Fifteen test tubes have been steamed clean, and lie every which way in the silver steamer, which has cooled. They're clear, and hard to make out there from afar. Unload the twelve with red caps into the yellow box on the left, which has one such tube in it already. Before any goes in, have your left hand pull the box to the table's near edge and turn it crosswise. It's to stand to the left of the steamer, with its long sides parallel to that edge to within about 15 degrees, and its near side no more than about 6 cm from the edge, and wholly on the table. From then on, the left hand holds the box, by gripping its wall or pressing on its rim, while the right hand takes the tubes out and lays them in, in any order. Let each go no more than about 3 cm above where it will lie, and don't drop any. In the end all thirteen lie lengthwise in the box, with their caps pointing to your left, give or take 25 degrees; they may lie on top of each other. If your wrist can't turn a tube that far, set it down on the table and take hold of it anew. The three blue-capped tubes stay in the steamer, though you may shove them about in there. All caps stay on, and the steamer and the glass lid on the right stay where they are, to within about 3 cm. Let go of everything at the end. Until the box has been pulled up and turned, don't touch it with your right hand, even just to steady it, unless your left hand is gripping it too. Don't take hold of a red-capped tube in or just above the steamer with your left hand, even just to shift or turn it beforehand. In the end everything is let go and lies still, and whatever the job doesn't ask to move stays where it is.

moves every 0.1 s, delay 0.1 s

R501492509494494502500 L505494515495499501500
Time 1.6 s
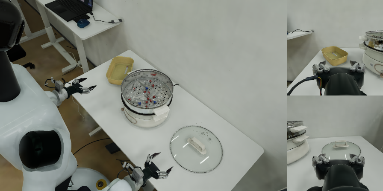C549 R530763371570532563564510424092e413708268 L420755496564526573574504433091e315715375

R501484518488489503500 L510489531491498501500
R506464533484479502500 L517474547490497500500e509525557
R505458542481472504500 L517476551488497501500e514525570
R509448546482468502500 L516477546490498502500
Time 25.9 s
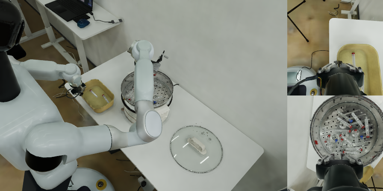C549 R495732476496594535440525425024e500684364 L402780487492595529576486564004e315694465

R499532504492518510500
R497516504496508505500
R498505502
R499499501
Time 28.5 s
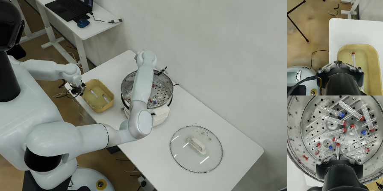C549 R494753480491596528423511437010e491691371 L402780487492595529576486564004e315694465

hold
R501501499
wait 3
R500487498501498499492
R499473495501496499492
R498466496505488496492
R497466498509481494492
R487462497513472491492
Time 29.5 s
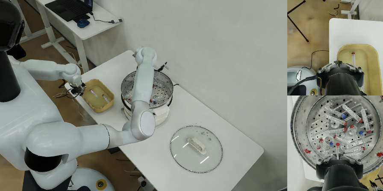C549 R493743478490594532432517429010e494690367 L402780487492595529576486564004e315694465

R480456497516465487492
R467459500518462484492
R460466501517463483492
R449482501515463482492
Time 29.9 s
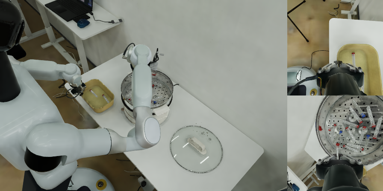C549 R484727478488587547480545413010e499689360 L402780487492595529576486564004e315694465

R446492503515463480492
R444510501513463478492
R446521500512464477492
R450535498510464477492
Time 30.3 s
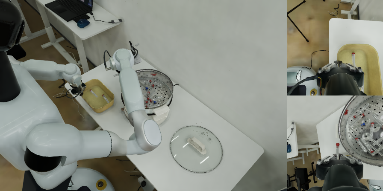C549 R464725481485580559541559430010e500689356 L402780487492595529576486564004e315694465

R454543497508464476492e502496501
R463551495506464475492e504489505
R469553495506463474492
R478556497504464474492
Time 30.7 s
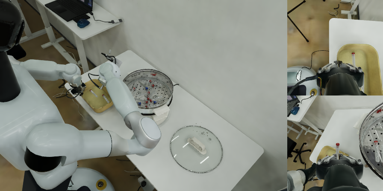C549 R448741481481577561586542473010e500688357 L402780487492595529576486564004e315694465

R480558498503464475492e501477526
R486558502502463475492e499467536
R493559503501462474492
R497552506501467477492
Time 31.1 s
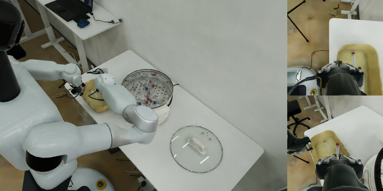C549 R440764482478581554596509526010e500680367 L402780487492595529576486564004e315694465

R498545507501470480492
R499534507501479487492e482480534
R501527507500488492492e484489525
R502520506500495495492
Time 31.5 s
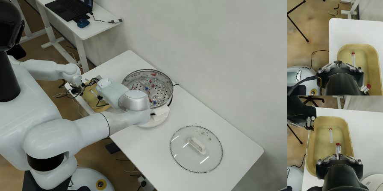C549 R438780485478585548581488558010e494673380 L402780487492595529576486564004e315694465

R500516505
R500512501500500500514
R501510497499500500508
R501507495498500499505
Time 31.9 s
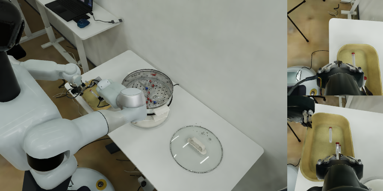C549 R438784487479585548579486560015e491673383 L402780487492595529576486564004e315694465

hold
hold
hold
hold
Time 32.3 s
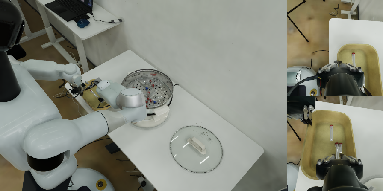C549 R438786486479586547579486560018e491673383 L402780487492595529576486564004e315694465

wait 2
R503478496
R505457491
R508445492502496499500
R510446493503492497500
R516444493504483493500
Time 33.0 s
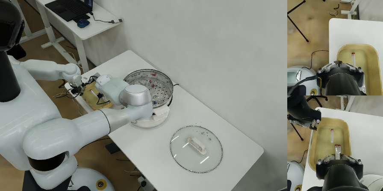C549 R439771482478586546576485563018e497663380 L402780487492595529576486564004e315694465

R520440493505476490500
R531437495506473487511
R536436495506472485511
R544438495506472483508
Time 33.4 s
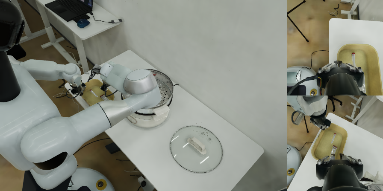C549 R445748479473586543546472584023e502640376 L402780487492595529576486564004e315694465

R546441494505472483500e505452475
R554450491504472481500e506465472
R558455492504473481500
R565474489502473480500
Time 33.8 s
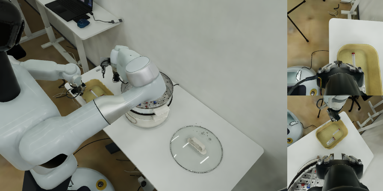C549 R462727475477590538498461592027e503621367 L402780487492595529576486564004e315694465

R571492487501473478500
R570513485498473476493e505503492
R566523486497473476493e506513498
R557533488495473478494
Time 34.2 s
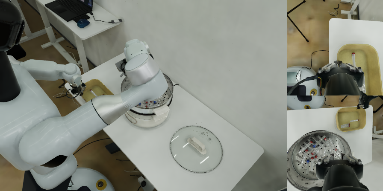C549 R488725470494595531448470580025e503616363 L402780487492595529576486564004e315694465

R554538487492474477500
R539535491492479481500
R525530494493484487500e501520512
R511518497496492494500e504517504
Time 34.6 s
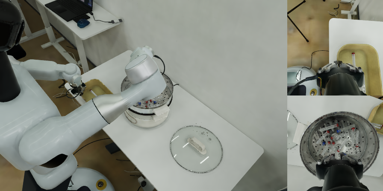C549 R508738466513596523419497558021e503620367 L402780487492595529576486564004e315694465

R501508499
hold
hold
hold
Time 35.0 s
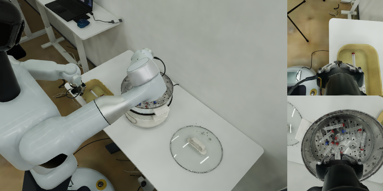C549 R509742465515596522416501555021e503624369 L402780487492595529576486564004e315694465

hold
R501513501
R503526502
R501528502
R500523501
R500515502e504517500
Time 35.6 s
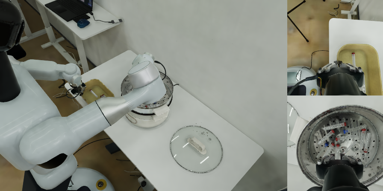C549 R510749466515596522416500555021e504629370 L402780487492595529576486564004e315694465

R500512501e504516498
R498508501501501501493
R499505500501500500493
R499503500500500500495
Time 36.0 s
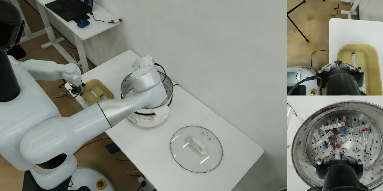C549 R510753467515596523416500555017e504633371 L402780487492595529576486564004e315694465

R499502499
R499501499499500500486
R499500499500500500486
R499500500500500500492
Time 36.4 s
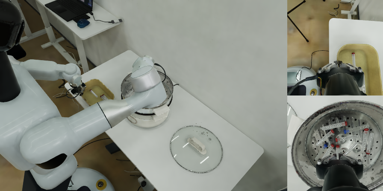C549 R510753467515596522416501555010e504634370 L402780487492595529576486564004e315694465

R499500500500500500492
R500500500500500500492
hold
R492487499
R485474499500501501492
R479467503504507505492
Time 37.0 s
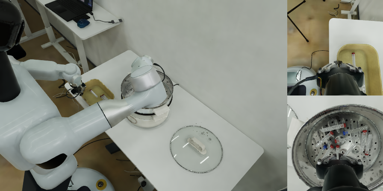C549 R508751466515597521417501555010e505632370 L402780487492595529576486564004e315694465

R477467505506512509492
R466465504507518515492e512499476
R457459506509524518492e513502474
R448460507508525521492
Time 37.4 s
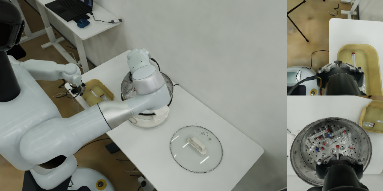C549 R496738468505596527432483572010e507628364 L402780487492595529576486564004e315694465

R445464505506524521492
R444467508505524520492
R441472508503524520492
R438487509501523519492e502524506
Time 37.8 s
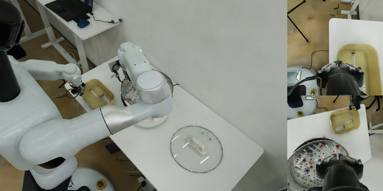C549 R475724471489593536472462588010e509630359 L402780487492595529576486564004e315694465

R436500509500523519492e501534512
R437523508498523520492
R445538509497522519492
R456553507495522518492
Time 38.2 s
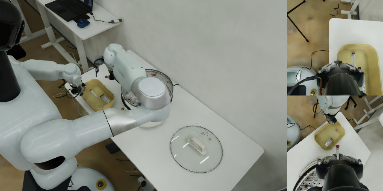C549 R454726475479588542516460590010e509643363 L402780487492595529576486564004e315694465

R463558507494523518492
R470562507492524517492
R473563508492523517492
R478561509492523516492
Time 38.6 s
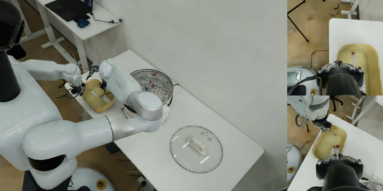C549 R442749479473586544554476581010e504666368 L402780487492595529576486564004e315694465

R485561507491522514492e481525517
R489555506493516509492
R491550506495510505492
R490542506497505503492e482516513
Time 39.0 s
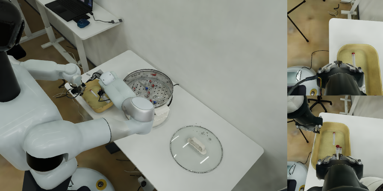C549 R437771483470585543576494564010e497678373 L402780487492595529576486564004e315694465

R492537506e484509515
R497527504
R498519502
R500514499499500499514
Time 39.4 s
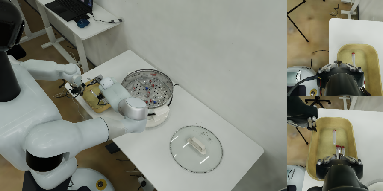C549 R434782486469585544578496562010e492682377 L402780487492595529576486564004e315694465

R502511496499500499508
R502507496499500500505e500495503
Re501493504
R503500501
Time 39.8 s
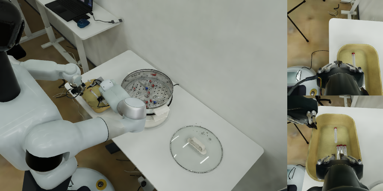C549 R434786485469585543578497562018e491683378 L402780487492595529576486564004e315694465

R501499501
hold
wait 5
R502485498501497499500
R503471495502495497500
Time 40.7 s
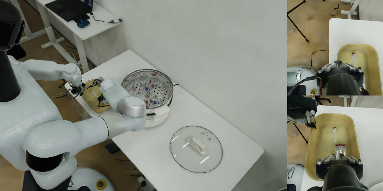C549 R434785485469585543578497563018e492681378 L402780487492595529576486564004e315694465

R509458494506488492500
R510452493510481489500
R515443491512475485500
R520438490513472482500
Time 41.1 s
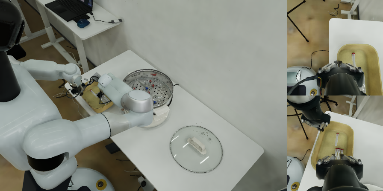C549 R435768482470584545561481577018e498667376 L402780487492595529576486564004e315694465

R526435491512471480509
R530436490511471479509
R537439490509471478506
R542443489507472477500e506443476
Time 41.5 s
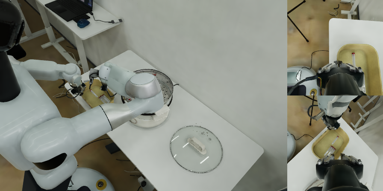C549 R442743478473584546516457589025e504641372 L402780487492595529576486564004e315694465

R552451488505472477500e505454473
R556458486503471478500
R565478485500471477493
R570495485498471477493
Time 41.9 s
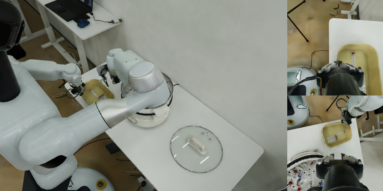C549 R460727472481589540461455581025e506623363 L402780487492595529576486564004e315694465

R564520487495472479494e502505499
R555535491494472480500e502519509
R532540495494478486500
R515536499494483490500
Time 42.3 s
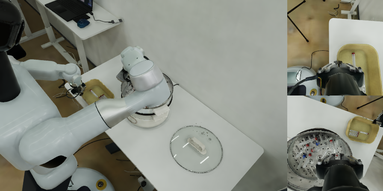C549 R483734466494596529421478557019e505622363 L402780487492595529576486564004e315694465

R504520501497491495500
R500508501e500508504
hold
hold
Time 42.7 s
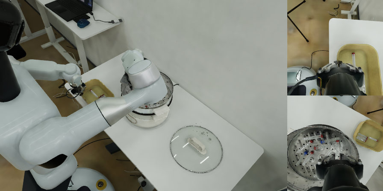C549 R485741466497597525414485548019e504625368 L402780487492595529576486564004e315694465

hold
hold
R500513502
R499524504500499500500
R497527503
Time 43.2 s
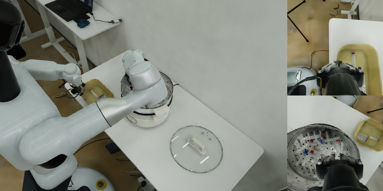C549 R485744467497597525414485548019e504627368 L402780487492595529576486564004e315694465

R497522502
R498515502e501517503
R498511502e502516501
R497507502500500501482
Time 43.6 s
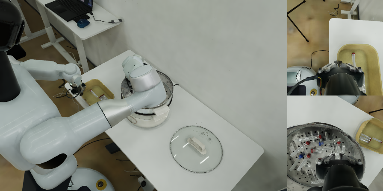C549 R484751468497597525413486547019e504633370 L402780487492595529576486564004e315694465

R499505501500500501482
R500502501500500500490
R500502500499500500491
R499501500499500500491
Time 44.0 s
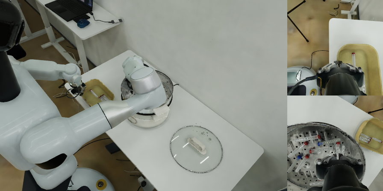C549 R484753469497597525413485547010e505635371 L402780487492595529576486564004e315694465

R499500500500500500492
hold
hold
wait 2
R500484497
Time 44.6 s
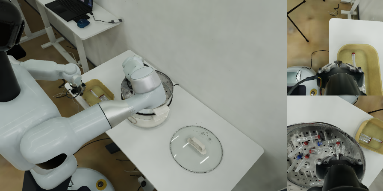C549 R484753469497597525413485547010e505635370 L402780487492595529576486564004e315694465

R502467495
R504455501501504501491
R503453505502507503492
R496453513504514508491e505490485
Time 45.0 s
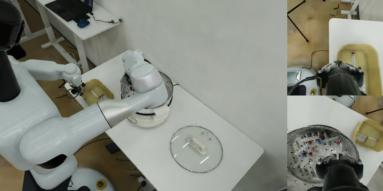C549 R484741467495597524415483551010e505629367 L402780487492595529576486564004e315694465

R493453519505521513492e507497485
R476463530505526517492
R465473538504528519492
R449492533502527520492
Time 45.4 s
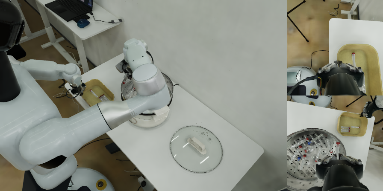C549 R478725476485593533441465573010e506628365 L402780487492595529576486564004e315694465

R443507525500527520492e499536515
R440525511497526520492e501547511
R438534504496526522492
R447545494494526520492
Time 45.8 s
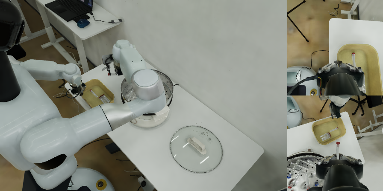C549 R458728486476588541488455589010e506641370 L402780487492595529576486564004e315694465

R454551489492526519492
R462557486490526518492
R467559486489526518492e490566495
R473561487488526517492e484566495
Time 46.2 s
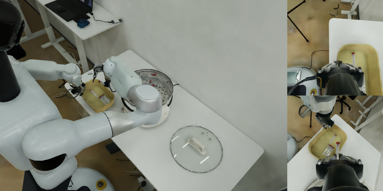C549 R443749483470585543534468588010e503661371 L402780487492595529576486564004e315694465

R476563490487527517492
R481559495487525514492
R484555498487523512492
R488542501491516508492
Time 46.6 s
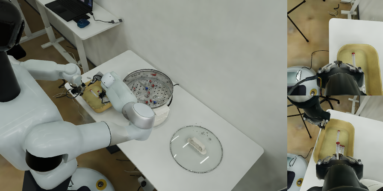C549 R437772479467586539569493572010e496684370 L402780487492595529576486564004e315694465

R494533502495508504492
R495523502498504502492
R497518501
R497510501500500500514e499491509
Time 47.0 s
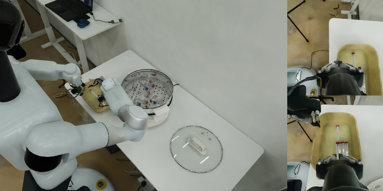C549 R434784480467586538577502564010e491689372 L402780487492595529576486564004e315694465

R500508498499500500508e502487510
R503505497499499498505
R503500502
hold
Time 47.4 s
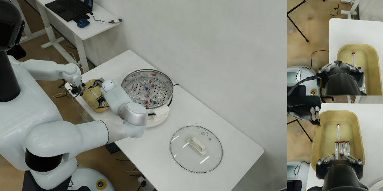C549 R434786480467587537577502564018e491687374 L402780487492595529576486564004e315694465

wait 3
R503486498500502501500
R505472496500504502500
R507463497500512505500
R508463497499520507500e522470491
